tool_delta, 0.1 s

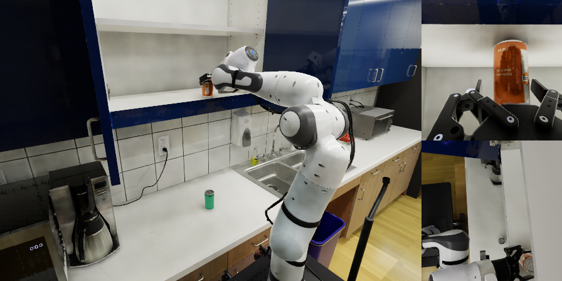R -16 154 1232, -51 43 74, -82 0 -57, 88. Camera 866, 0 36 93, 100 0 0

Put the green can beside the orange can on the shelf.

R530501437500501500499
